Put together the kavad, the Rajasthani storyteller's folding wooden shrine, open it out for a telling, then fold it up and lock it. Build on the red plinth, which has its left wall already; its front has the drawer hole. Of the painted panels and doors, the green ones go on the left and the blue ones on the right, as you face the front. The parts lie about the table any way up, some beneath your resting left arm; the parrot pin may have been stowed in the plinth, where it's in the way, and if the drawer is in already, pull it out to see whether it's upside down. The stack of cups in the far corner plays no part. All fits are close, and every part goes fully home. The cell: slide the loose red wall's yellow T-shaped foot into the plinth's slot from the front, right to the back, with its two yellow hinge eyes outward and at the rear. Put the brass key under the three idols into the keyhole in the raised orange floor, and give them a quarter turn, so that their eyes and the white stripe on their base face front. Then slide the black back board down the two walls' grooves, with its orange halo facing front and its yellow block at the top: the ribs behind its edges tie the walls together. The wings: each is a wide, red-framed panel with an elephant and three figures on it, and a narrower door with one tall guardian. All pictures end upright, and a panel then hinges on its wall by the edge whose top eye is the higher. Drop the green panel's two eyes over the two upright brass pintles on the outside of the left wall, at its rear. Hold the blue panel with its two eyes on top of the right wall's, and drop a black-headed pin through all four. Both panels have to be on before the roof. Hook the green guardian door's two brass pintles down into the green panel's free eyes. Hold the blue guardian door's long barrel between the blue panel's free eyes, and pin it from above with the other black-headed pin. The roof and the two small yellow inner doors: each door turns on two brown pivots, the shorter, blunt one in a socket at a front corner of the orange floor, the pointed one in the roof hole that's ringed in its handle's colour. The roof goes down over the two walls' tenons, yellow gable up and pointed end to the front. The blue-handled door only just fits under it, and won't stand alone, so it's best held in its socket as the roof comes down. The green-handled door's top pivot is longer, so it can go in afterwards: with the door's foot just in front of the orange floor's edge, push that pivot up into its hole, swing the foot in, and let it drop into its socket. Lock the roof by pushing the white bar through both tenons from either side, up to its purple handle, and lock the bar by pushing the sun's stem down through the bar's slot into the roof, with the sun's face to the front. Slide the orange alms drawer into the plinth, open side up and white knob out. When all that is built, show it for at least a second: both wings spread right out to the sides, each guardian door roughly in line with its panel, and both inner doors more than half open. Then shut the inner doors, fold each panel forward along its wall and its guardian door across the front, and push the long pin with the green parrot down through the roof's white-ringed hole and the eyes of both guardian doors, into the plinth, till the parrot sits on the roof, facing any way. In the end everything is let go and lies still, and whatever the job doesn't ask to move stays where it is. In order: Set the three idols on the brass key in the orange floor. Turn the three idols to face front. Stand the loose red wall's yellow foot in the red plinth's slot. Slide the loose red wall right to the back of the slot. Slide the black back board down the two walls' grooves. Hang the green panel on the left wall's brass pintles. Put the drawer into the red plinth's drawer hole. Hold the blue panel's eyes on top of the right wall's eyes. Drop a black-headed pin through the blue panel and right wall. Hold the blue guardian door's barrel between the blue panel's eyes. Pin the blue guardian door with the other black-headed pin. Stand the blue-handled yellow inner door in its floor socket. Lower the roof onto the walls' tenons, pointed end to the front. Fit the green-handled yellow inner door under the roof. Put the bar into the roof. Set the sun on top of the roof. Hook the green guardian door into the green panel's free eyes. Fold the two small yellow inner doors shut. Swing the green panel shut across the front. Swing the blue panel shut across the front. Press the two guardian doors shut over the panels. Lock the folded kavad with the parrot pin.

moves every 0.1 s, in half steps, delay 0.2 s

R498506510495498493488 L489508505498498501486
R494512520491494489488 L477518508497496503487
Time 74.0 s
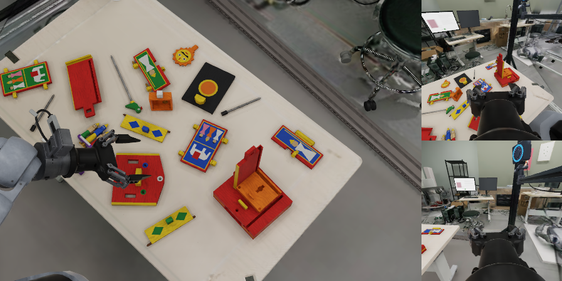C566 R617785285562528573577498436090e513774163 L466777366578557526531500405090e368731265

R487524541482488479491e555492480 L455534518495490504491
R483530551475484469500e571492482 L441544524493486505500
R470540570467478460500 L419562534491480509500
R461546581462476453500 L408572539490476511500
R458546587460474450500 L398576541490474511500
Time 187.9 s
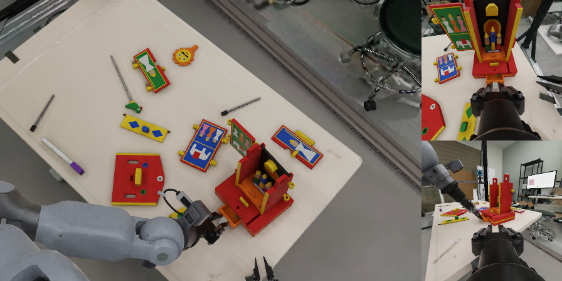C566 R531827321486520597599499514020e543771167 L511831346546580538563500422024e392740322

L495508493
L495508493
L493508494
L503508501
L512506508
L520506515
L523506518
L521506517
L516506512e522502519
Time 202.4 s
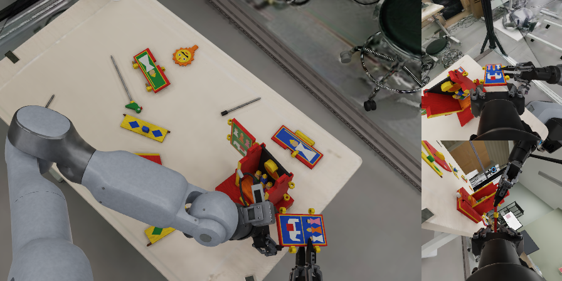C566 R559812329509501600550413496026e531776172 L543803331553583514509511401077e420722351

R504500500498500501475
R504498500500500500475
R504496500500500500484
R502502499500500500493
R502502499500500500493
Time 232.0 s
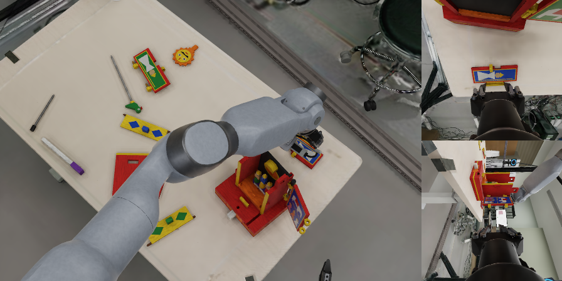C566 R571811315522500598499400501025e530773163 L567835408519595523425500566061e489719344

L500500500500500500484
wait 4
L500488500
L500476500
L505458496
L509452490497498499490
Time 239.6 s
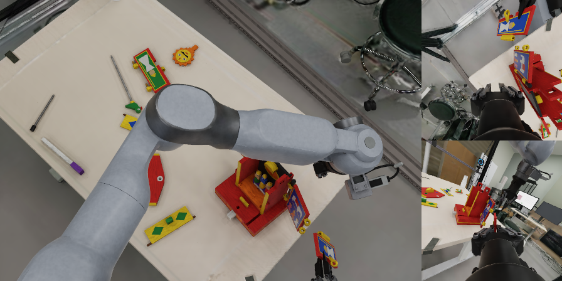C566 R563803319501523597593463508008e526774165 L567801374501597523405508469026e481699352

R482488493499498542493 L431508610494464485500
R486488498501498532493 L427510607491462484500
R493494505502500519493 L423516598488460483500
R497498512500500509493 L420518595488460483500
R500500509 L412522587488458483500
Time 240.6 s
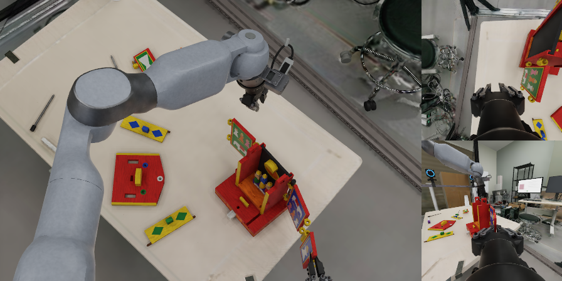C566 R558800319491521597600499509008e526775165 L528809419519598510453518414026e447706359

R503498503 L408524530488466488500
L421522520489472490500
L452512510492482492500
L462510508496488495500
Re510496493 L486502504498494496500
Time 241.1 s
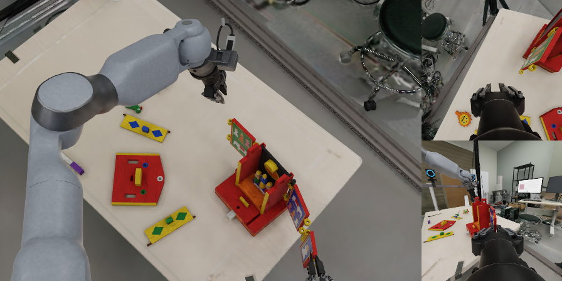C566 R558799319491521597600499509008e527775165 L508814426527596507480513403026e433709357

Re508496494 L494502501
hold
hold
hold
hold
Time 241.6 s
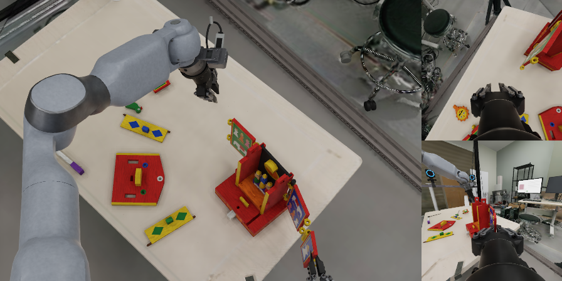C566 R559799319492521597600499509008e528774165 L506815427529596507482512402026e431710357

hold
Le492528492
Le488556483
L505500496e491570480
L507498497e498570477
L507498497e507570475
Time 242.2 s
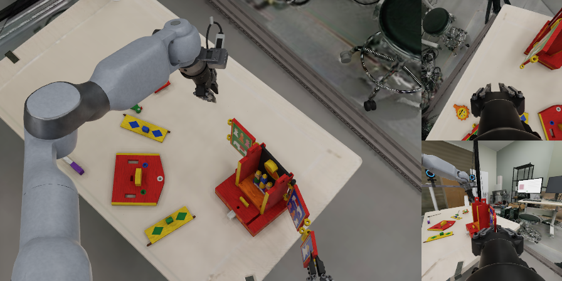C566 R559799319492521597600499509008e528774165 L505815427527596507482513403026e430718354

L507498497e515568474
L505498498e516556477
L508498499
L504498500
hold
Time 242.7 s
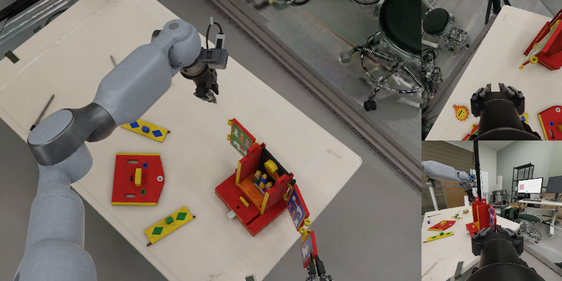C566 R558799319492521597600499509008e528774165 L506814426529596507482512402026e431731349

L496502500
hold
hold
hold
L486502502498496501500
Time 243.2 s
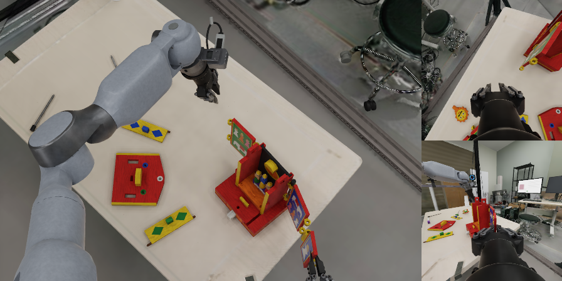C566 R558799319492521597600499509008e528774165 L506815426529595507482512402026e430732349

L473504503497492499500
L447510504495482493500
L430516505491476491500
L401522504490470491500
L389524501489464490500
L375524494491462491500
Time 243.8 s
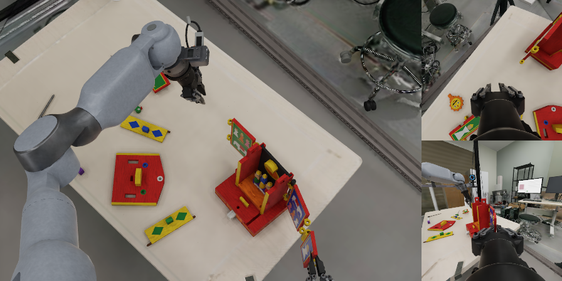C566 R558799319492521597600499509008e528774165 L493817427534594506500507400026e420732345

L376522487491464491500
L376520481492466492500
L373520480493466494500
L376516476496466495500
L375514475498466495500
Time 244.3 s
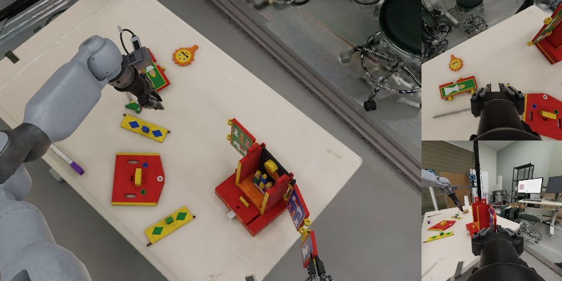C566 R558799319492521597600499509008e528774165 L462822424539591511532498405026e399730335

L377512469498468495500e421462445
L375512470498468496500e428464442
L372508469501468497500
L374506466503468497500
L375504466505466496500
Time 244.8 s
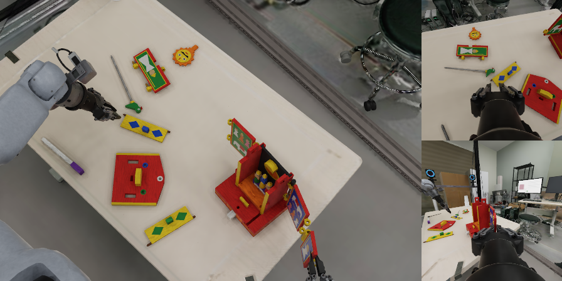C566 R558799319492521597600499509008e528774165 L431825418539589523559495419026e381725320

L378498471507466495500
L380496470508466494500e462502414
L379494473511466495500e467500416
L378494471512468497500
L381494474512468497500
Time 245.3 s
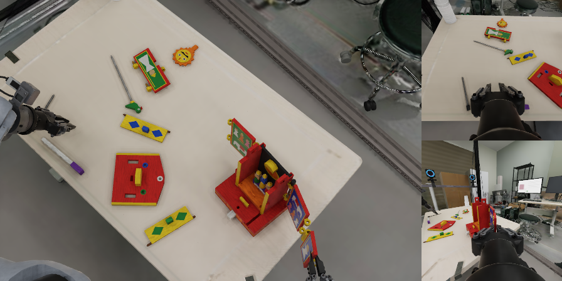C566 R558799319492521597600499509008e528774165 L400825411533586539580496440026e370726299

L401492483514472496500
L416492487514476498500
L440498494510482498500
L461502500508488499500
L483510510504494498500
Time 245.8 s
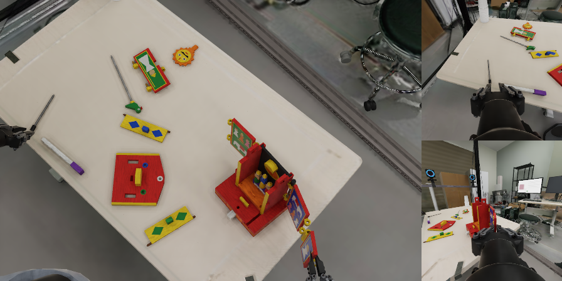C566 R558799319492521597600499509008e528774165 L376824406524580555592500460026e368729284

L496518511e503502516
L504512509
L503506503
hold
hold
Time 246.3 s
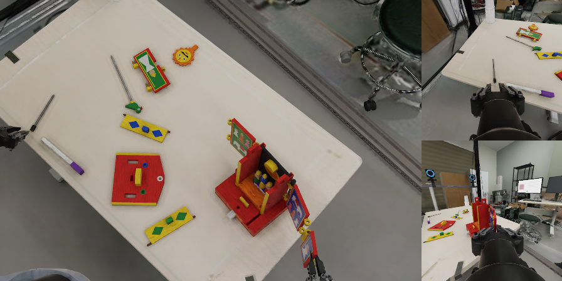C566 R558799319492521597600499509008e528774165 L374826408523579557593500462026e368731284

hold
L505512507
L506522515
L508526518
L508528518
L506526515
L505522515
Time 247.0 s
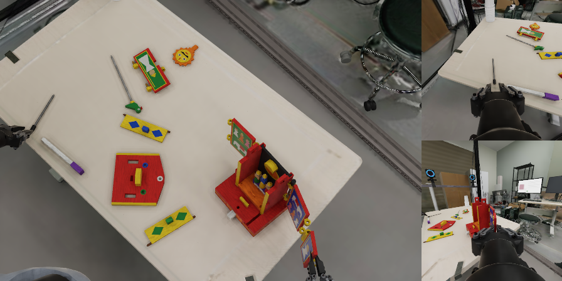C566 R558799319492521597600499509008e528774165 L376831411523579557593500462026e370733288

L500516511
L501510508
L501506502
hold
L500500500501500502473
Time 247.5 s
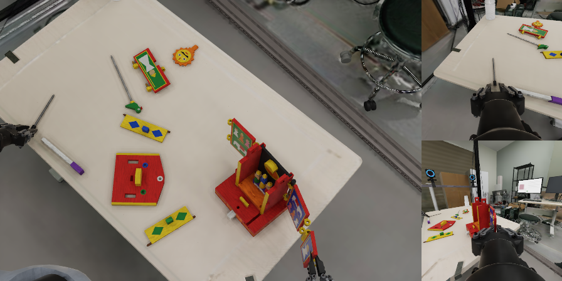C566 R558799319492521597600499509008e528774165 L377834414523579557593500462026e372735291

L500500500501500502473
L500502500500500500484
L499502498500500500490
L499502498500500500490
L499502498500500500490
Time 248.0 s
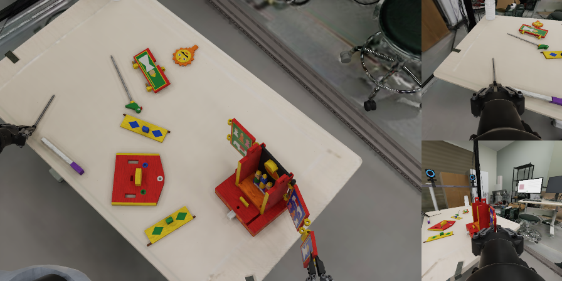C566 R558799319492521597600499509008e528774165 L377834414523579557593500463010e372735291

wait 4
R500500504 L499488498
R498500510 L499474498
R498500514 L507462501503504501490
R500498515 L516460502504506500490
R502498514 L536466493512514501490
R501500513 L555468486517520503490
R499500513 L578472474522528510490
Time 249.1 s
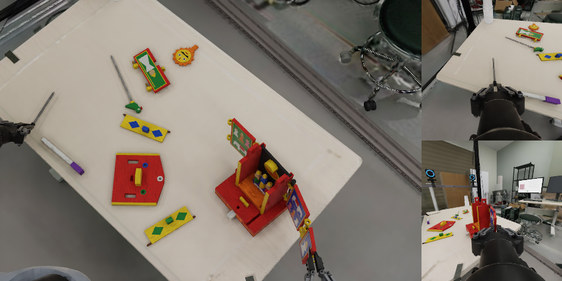C566 R558799322491521597600499509008e529775167 L380827413525577559591503458010e370732286

R499500513e516500506 L597468472527536512490
R500500509e518498501 L612472461530538513490
L611474455529538516490
L618474450528538518490
L617472453529538520490e498494461
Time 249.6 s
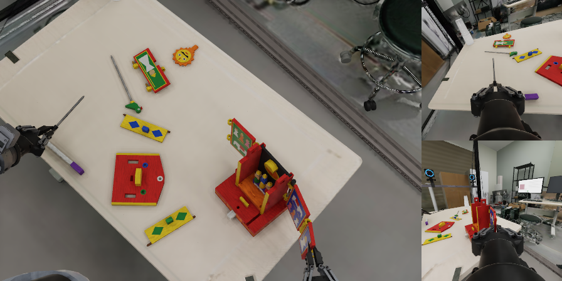C566 R558799324491521597600499509008e530775169 L402821405535565567573526437010e368731275

L617474448528538523490e498496466
L613472450528536523490
L617470448528536523490
L615472444527536525490
L615472443527536527490
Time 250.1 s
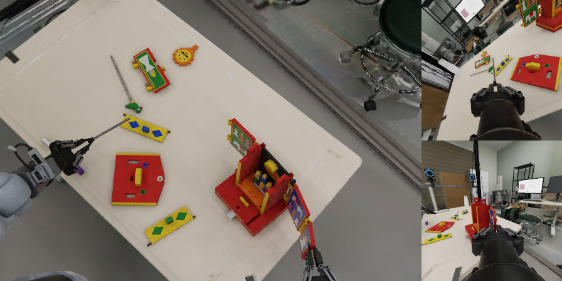C566 R558799324491521597600499509008e531775168 L428815394543556570541557429010e366728268

Re511496495 L613468443526536528490
Re513496494 L613468443526536528490
L613466443526536530490e496490519
L612466442525536531490e497490528
L613462443525536531490
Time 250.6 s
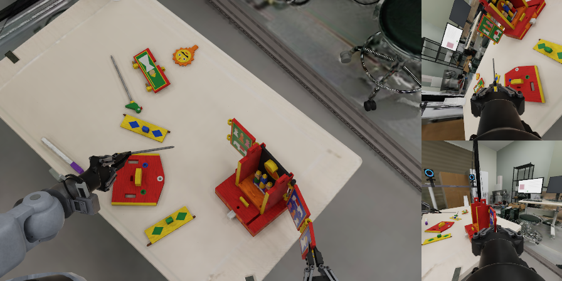C566 R558799324492521597600499509008e532775168 L454808380550552569500580440010e364723272

L611460444525538531490
L609462441523540531490
L608460443525540533490
L608458443525540533490e514490590
L608456443525540531490e522496589
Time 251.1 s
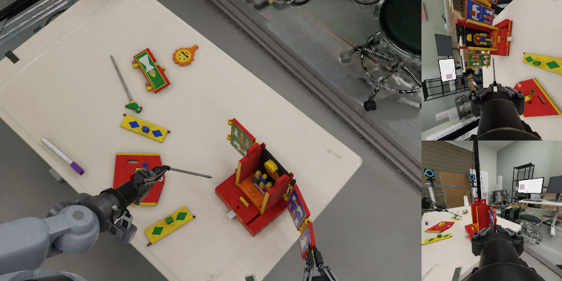C566 R558799324492521597600499509008e532775168 L479799368555553564458584467010e365719288

L605450447524542529490
L605450447526544530490
L604450449526544530490e551506600
L603450450526544530490e554524577
L601444455527544527490
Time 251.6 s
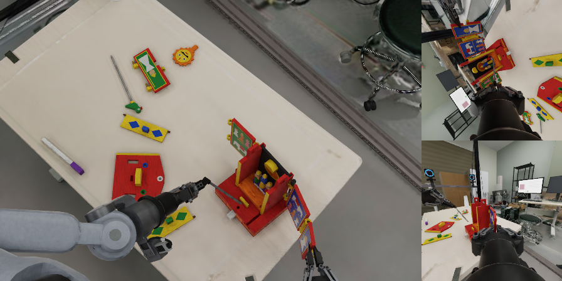C566 R558799324492521597600499509008e532775168 L504790356560557555428569507010e374717313

L599442456528546525490
L598442459528546523490
L597442463528546523490
L596440466529548520490
L595438469532548518490
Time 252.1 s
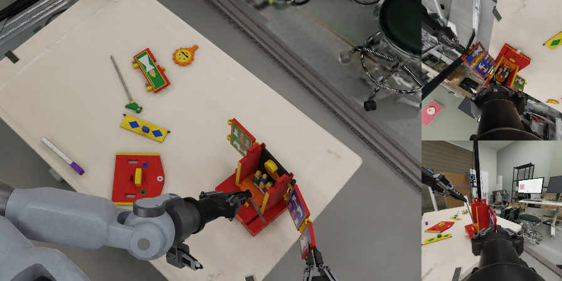C566 R558799324492521597600499509008e532775168 L527778346565562544425542552010e390727328

L593440472532548518490
L591442473531548515490
L585446480530546513490
L568460485525538511490e570474554
L555468491520530506490e554456553
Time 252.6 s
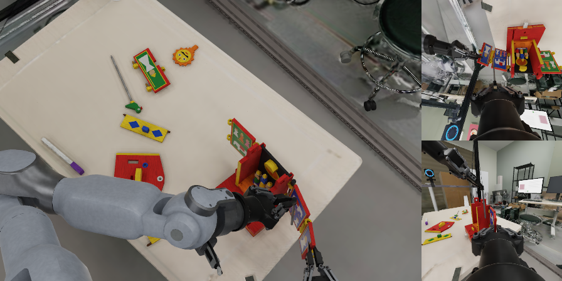C566 R558799324492521597600499509008e532775168 L549764338571563531453511587010e410737337

L531490497516520506490
L520506500511512504490
L510520498503506501490e504472518
L502524499e497464519
L495518504
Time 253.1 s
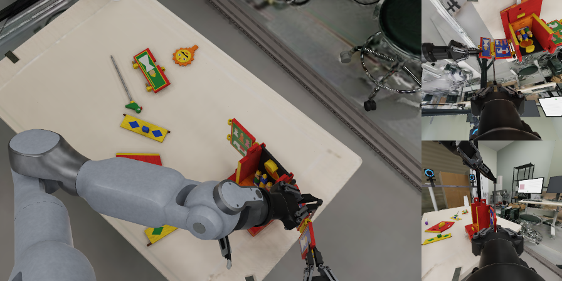C566 R558799324492521597600499509008e532775168 L559762336574562525468500595010e419733345

L498508501
hold
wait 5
L501508502
L502514504499500503490
L498516501e505480511
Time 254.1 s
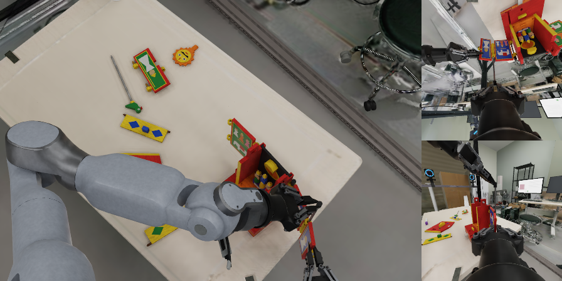C566 R558799324492521597600499509008e532775168 L558764336574562525468500595010e418729347

L498510496e504472514
L496508500
L496508495
L497504499
L498504501e501480508
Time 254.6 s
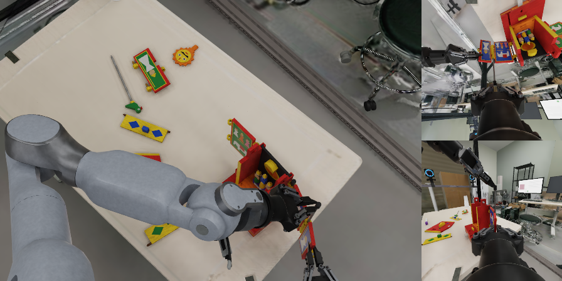C566 R558799324492521597600499509008e532775168 L558767337573563525468500595010e419726348

L500502500e503478512
L501502497
L500504496
L498504495
L497502497e501484506
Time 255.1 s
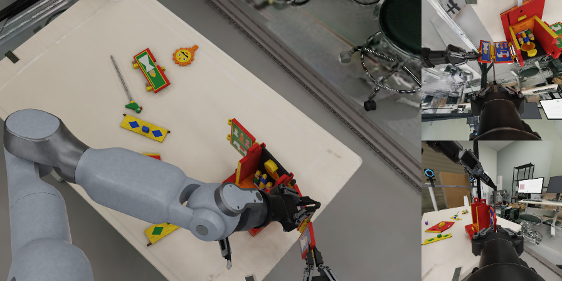C566 R558799324492521597600499509008e532775168 L558767337573563525468499595010e419723350

L495502498e499480507
L499504498
L504508498
L501512497
L497512497
